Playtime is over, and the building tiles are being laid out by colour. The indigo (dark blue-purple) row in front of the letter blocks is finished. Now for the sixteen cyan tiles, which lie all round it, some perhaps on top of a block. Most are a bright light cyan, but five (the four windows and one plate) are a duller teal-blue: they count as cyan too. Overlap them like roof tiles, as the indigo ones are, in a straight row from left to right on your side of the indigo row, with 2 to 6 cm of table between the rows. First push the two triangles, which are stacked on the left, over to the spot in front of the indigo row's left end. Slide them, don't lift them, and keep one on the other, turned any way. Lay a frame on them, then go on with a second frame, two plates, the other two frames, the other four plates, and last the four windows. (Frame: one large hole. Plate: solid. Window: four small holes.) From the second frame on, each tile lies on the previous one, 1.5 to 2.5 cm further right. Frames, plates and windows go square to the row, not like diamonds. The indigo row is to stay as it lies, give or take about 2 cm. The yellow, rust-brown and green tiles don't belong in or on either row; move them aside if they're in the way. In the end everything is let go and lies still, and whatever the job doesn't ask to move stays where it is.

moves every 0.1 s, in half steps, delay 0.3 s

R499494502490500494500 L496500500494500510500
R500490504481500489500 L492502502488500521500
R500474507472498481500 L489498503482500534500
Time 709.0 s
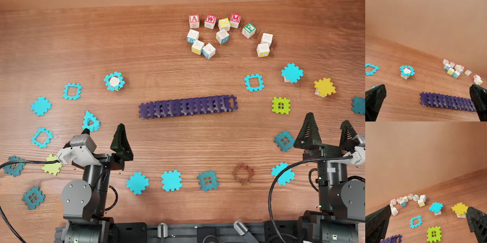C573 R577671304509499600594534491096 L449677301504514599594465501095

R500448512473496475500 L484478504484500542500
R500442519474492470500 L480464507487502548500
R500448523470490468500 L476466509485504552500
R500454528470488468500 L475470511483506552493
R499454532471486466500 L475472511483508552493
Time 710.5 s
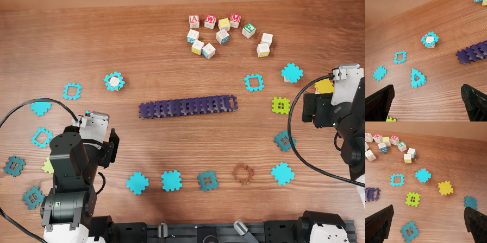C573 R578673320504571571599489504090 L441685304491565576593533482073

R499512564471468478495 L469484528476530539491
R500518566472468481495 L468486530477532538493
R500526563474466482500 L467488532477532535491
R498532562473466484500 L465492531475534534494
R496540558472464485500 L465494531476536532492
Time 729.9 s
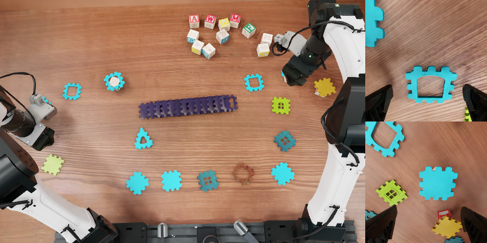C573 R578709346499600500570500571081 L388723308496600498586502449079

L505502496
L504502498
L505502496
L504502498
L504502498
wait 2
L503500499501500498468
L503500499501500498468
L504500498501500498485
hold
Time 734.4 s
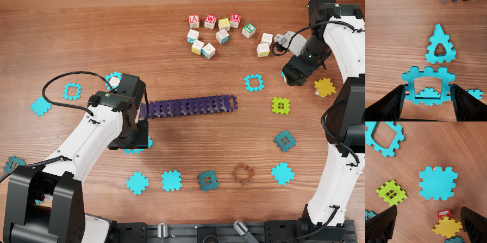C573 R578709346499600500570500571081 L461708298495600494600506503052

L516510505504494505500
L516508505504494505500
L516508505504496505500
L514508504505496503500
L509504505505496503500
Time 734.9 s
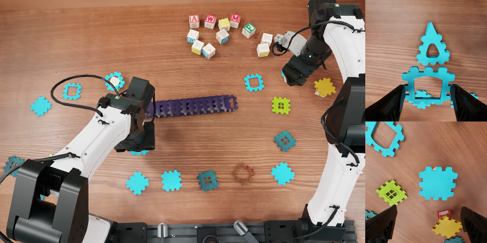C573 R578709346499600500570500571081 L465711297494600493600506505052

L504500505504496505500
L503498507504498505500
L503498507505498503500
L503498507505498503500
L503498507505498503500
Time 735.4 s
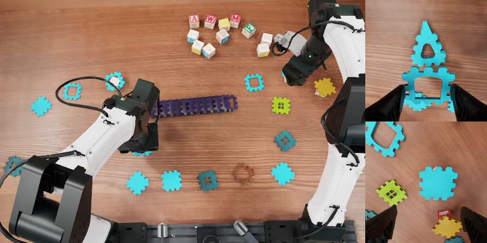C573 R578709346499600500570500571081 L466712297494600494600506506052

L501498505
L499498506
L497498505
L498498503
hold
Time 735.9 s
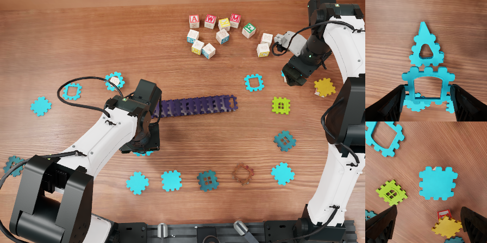C573 R578709346499600500570500571081 L466712297494600494600507507052

hold
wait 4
L509510512
L517518522
L518526525
L514518523
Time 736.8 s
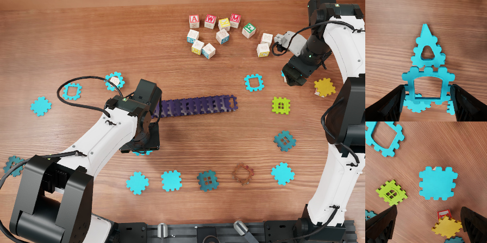C573 R578709346499600500570500571081 L466712298493600496599507507052

L514510527
L516508528
L514510527
L513510524
L513508524
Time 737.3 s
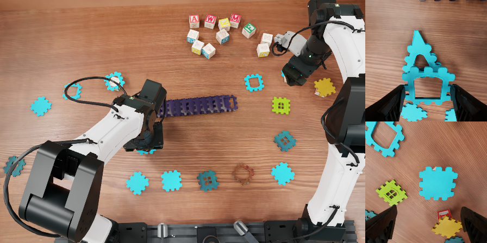C573 R578709346499600500570500571081 L468717300492600494599508507052

L512508523
L511508521
L508504519
L507500516
L507498516
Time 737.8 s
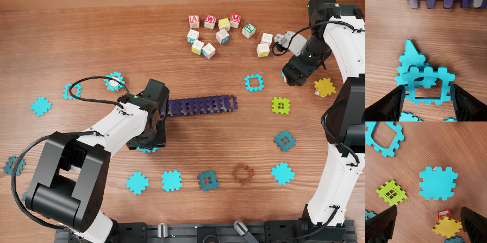C573 R578709346499600500570500571081 L469720302492600495599508507052

L507498516
L507498516
L504496512
L505498508
L502498504
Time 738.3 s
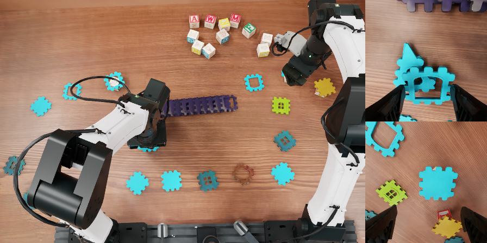C573 R578709346499600500570500571081 L470721303492600495599508507052

hold
hold
hold
L501500498500500500518
L501500498500500500518
L501500498500500500511
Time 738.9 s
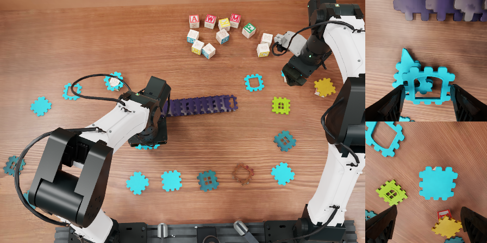C573 R578709346499600500570500571081 L470720304493600496599508507052

hold
hold
hold
L503484507507500497506
L505466515512500496506
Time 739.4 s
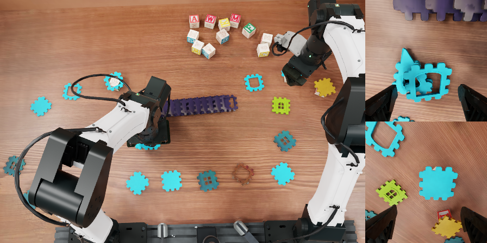C573 R578709346499600500570500571081 L470720304493600496599508507069

L500440507512500496500
L496418500512500496500
L481410505510502495500
L467416515509504496500
L450440528507506497500
L437458539505508496500
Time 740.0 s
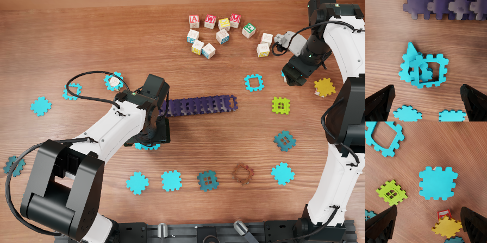C573 R578709346499600500570500571081 L470713303494600498600506508074

L429474544502510497500
L429484544500514496500
L432494543499516497500
L431502538497516498500
L432500539495516497500
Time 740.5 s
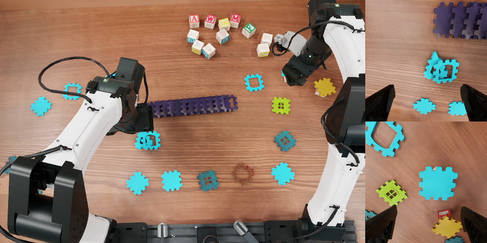C573 R578709346499600500570500571081 L458703311495600502600505508074

L431498540495516497500
L430498542498516496500
L430500542498516496500
L430500539498514496500
L431500540498514496500
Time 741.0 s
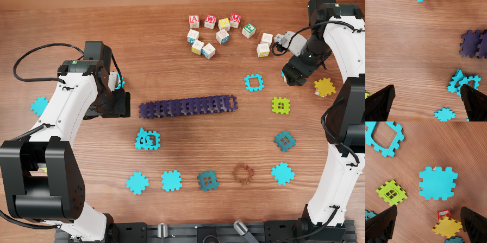C573 R578709346499600500570500571081 L443703320494600500600506504074

L431500540498514496505
L431500540499514495505
L430502539499514495500
L430504539498512496500
L454504526498510496500
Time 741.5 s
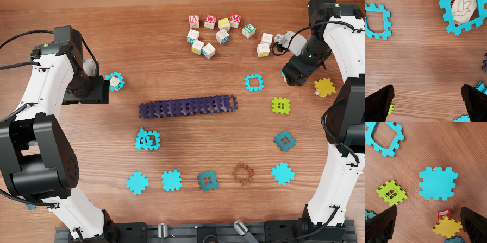C573 R578709346499600500570500571081 L429703330495600498600505499079

L459508522498510496500
L458510519498510496500
L453512523500508496500
L465510512499506495500
L473510507499506495500
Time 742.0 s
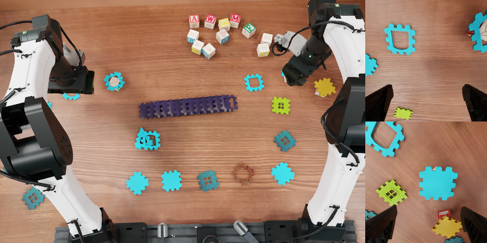C573 R578709346499600500570500571081 L419704336495600497600504494079

L479512508500504496500
L477514507
L477514503
L478512505
L480510507
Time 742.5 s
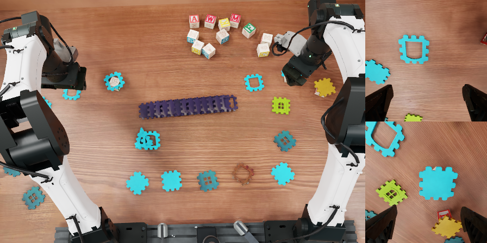C573 R578709346499600500570500571081 L413706339496600497600504493079

L481512505
L482512503498504496500
L484508500
L489506498
L491504495
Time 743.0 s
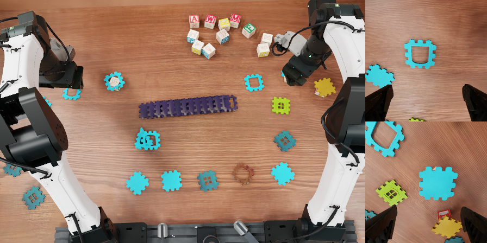C573 R578709346499600500570500571081 L411707341496600497600504493079

L491504495
L491504495
L491504495
L493504496
L497502498
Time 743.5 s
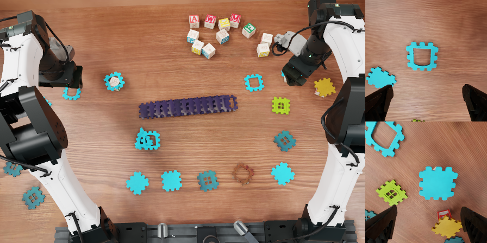C573 R578709346499600500570500571081 L410708342496600497600504492079

hold
hold
hold
hold
hold
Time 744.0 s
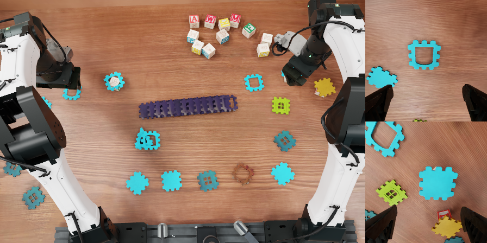C573 R578709346499600500570500571081 L409708341497600497600503491079

L497526505
L496546511
L497558510498502499500
L498554503
L498544499
L499538497
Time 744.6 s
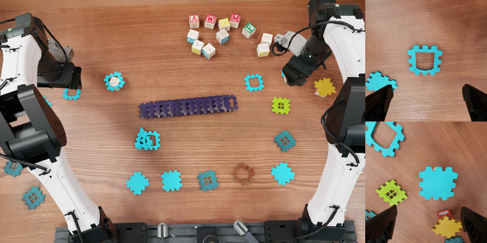C573 R578709346499600500570500571081 L409712343497600497600503491079

L500536496
L502530492
L503528490
L502528492
L502530492
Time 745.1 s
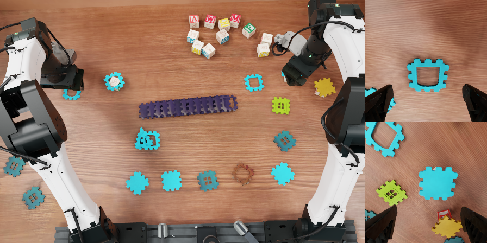C573 R578709346499600500570500571081 L408719345497600497599503490079

L503530490
L503528488
L504524486
L504520486
L505518484
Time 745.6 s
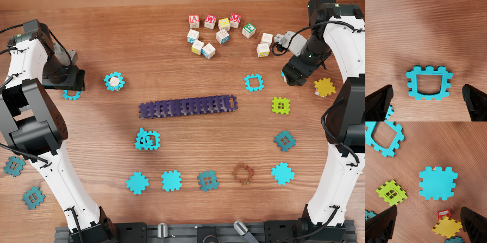C573 R578709346499600500570500571081 L407721346497600498599503490079

L505518484
L505518484
L505518484
L505514487
L502508492
L502504497
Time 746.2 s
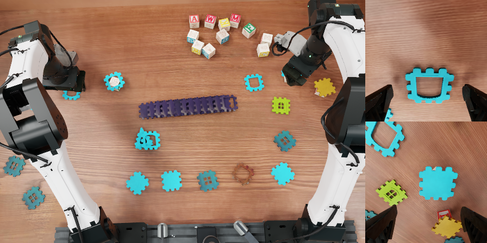C573 R578709346499600500570500571081 L407723345497600497599503490079

hold
hold
L501502498500500500469
L501502498500500500469
L502502497498502499484
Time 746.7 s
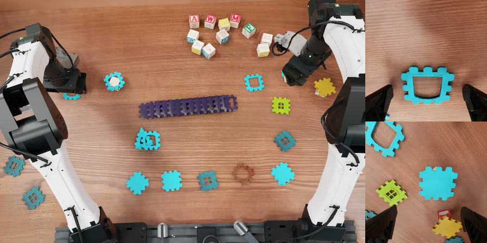C573 R578709346499600500570500571081 L408724344498600496599502490079

L502502497
L502502497
L502502497
L501484503503500502506
L499468506508500502500
L502442501508500502500
L502414497505500503500
L510390492509498505500
L512374500514498508500
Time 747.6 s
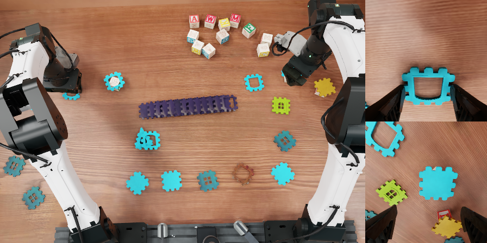C573 R578709346499600500570500571081 L408724344497600497599502490052

L528380496516496512500
L545400480513494513500
L563432468509492512500
L571452463506492513500
L568462464508490514500
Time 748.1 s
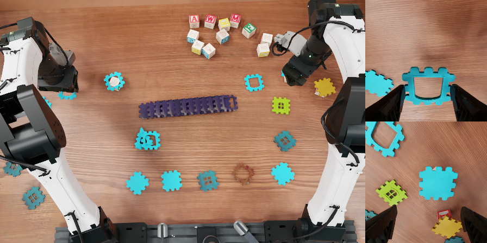C573 R578709346499600500570500571081 L410711339498600496600502491052

L565462462507488516500
L563460461509488517500
L563462465510488515500
L563464465510488515500
L563466465510486515500
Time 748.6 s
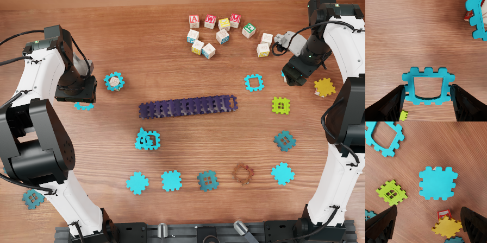C573 R578709346499600500570500571081 L426708329494600494600506492052

L562468463510486515500
L561468464512486514500
L561470464512486514500
L563470465512486514500
L564472464511484513500
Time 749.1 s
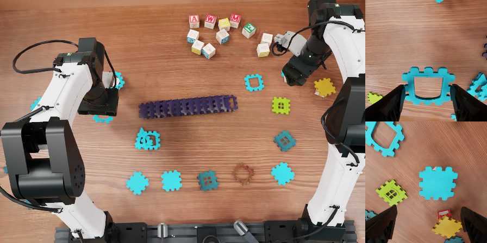C573 R578709346499600500570500571081 L440707319488599492599512495051

L562474463511484513500
L560480462511484513500
L560484459511484513500
L553492462512484512500
L545496468513486510500
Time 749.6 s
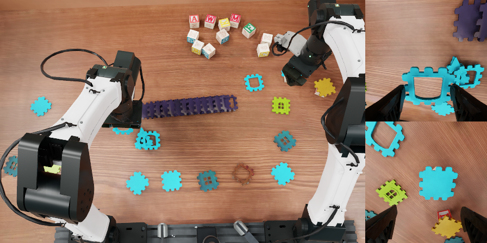C573 R578709346499600500570500571081 L455706310482598492598517498051

L535496477511486509500
L521490492512488507500
L517490499513492505500
L514496497511494504500
L515498495511496504500
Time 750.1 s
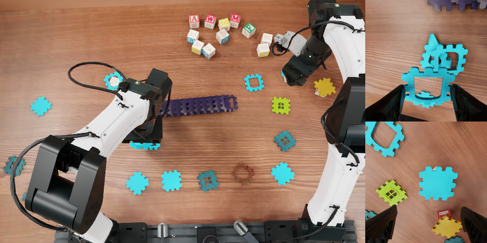C573 R578709346499600500570500571081 L465709301478597490597523502051

L514496497510496503500
L513496498510496503500
L514496499510498503500
L514498497509498505500
L514498497507498504500
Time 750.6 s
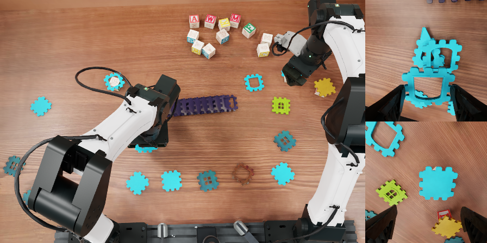C573 R578709346499600500570500571081 L468711299477597491597523505051

L507496500507498504500
L503494502507498504500
L502494504507498504500
L502494504507498504500
L502492504507500504500
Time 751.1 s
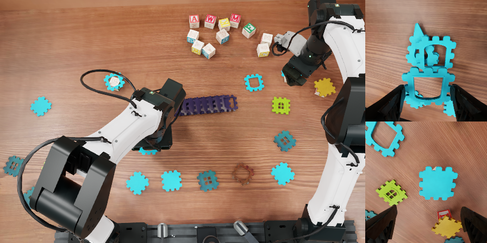C573 R578709346499600500570500571081 L470712298477597492597524506051

L502492504505500503500
L500492504505500503500
L499494506
L500494504
L501494503
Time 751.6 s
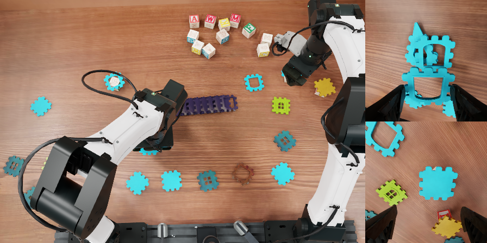C573 R578709346499600500570500571081 L471712298476597492597524506051

L501494503
L501494503
L501496503
L502496504
L501496503
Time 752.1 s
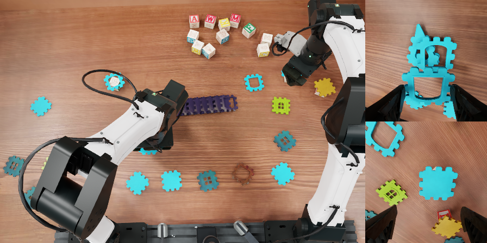C573 R578709346499600500570500571081 L470712298475597493596526507051

L502496501
L502496501
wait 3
R497514512 L512512514
R497526521 L521522524
R498534527500502500500 L526528530
R498528522 L522526522
R497520521 L516526516
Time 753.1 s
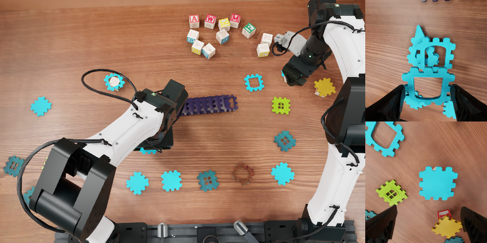C573 R578710347499600500570501571081 L471712300476597495597525507052

R496514523 L516526516
R496514526 L516528516
R497518521 L512526514
R496516519 L512522512
R496516519 L512522512
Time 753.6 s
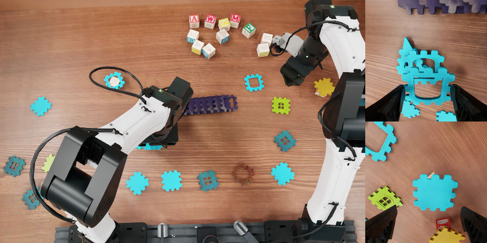C573 R578714348499600499570502571081 L474715302476597495597525506052

R496516519 L510522511
R494516517 L509520508
R495514516 L508516507
R495510513 L507512504
R495508513 L507512504
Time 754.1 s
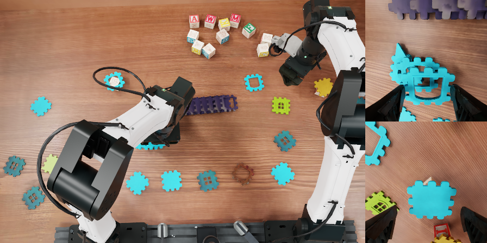C573 R578717350499600499571501571081 L475718304475597495597525506052

R495506513 L507512504
R496506511 L506512506
R496506511 L505510503
R495504509 L503504502
R496502507 L503502502
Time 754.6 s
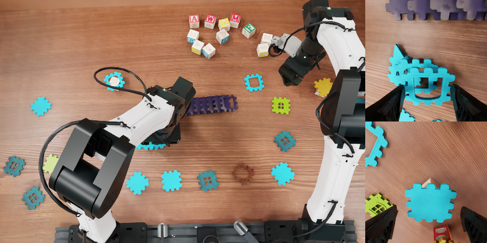C573 R578718350499600499571501571081 L475719304475597495597525507052

R497500505
hold
hold
hold
hold
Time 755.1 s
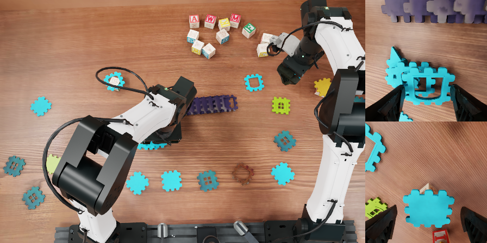C573 R577718351499600500571501571081 L475720305475597494596525507052

R500500500500500500468 L501500498500500500518
R500500500500502500468 L501500498500500500518
R500500500500502500485 L500500500500500500511
hold
hold
hold
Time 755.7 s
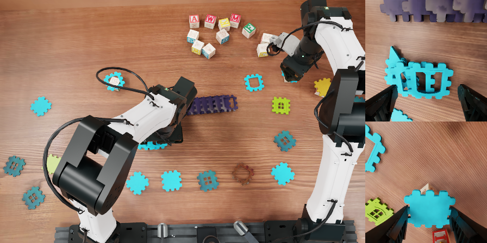C573 R577718352499600500571501570052 L476720304475597494597525507069

R501482503503500499500 L503482507505500496506
R502466508508500498500 L508466514512500491506
R492442498507500500500 L500438507511500493500
R480422483507500500500 L494412499511502493500
R458414473507504500500 L472408500509506493500
R441414467509506501500 L455418505507510492500
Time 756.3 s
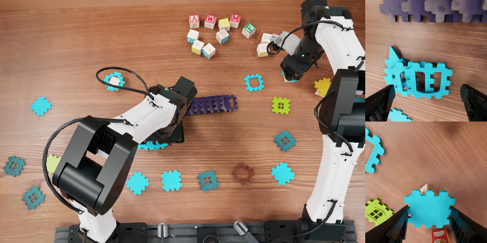C573 R577718352499600500571500570052 L476719305476597495597524507074

R430436453504512505500 L432444515504516493500
R427464442499518506500 L419462522501522494500
R428480438495524509500 L413476520499530495500
R425480439497526510500 L412486515496534495500
R422474446500528512500 L413492513496538495500
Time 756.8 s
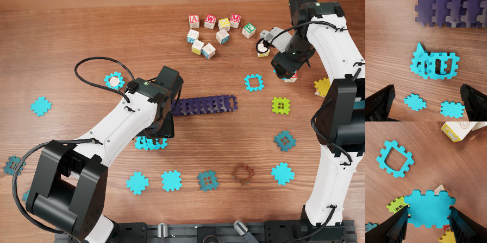C573 R567708349500600503572498569052 L469705306480598499598520506074

R421470448501528510500 L413496509494540494500
R421470448500528512500 L414498507494540494500
R422474446500528512500 L414496507494540494500
R424476445498530511500 L417496511494540494500
R424476445497530512500 L418496516495540492500
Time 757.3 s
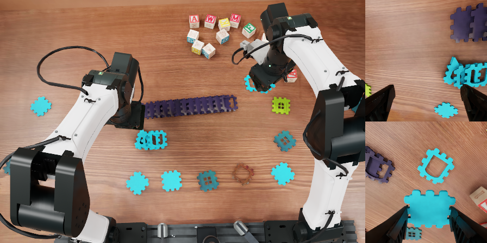C573 R550709338497600499581503558052 L449704312484599500598516490074

R424476445497530512500 L420496524497540493500
R425478446499530513500 L420498524497540493500
R425478446497528512500 L420498524497538493500
R426476444497528512500 L420498524498538492500
R426478444497528512500 L419498522496538491500
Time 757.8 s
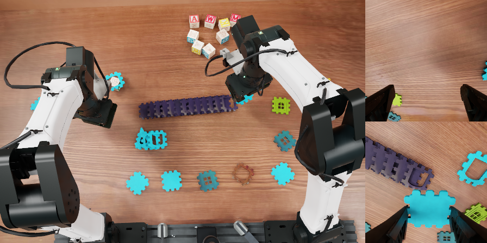C573 R533709329493600498589507546052 L432703316487599500595513473074

R427476442497530512500 L420498520496538491500
R429478443496530511500 L420500520495538492505
R431478444496530511500 L420500520496538491505
R430478446496530511500 L420500520496538491500
R431478444496530511500 L420500520496536491500
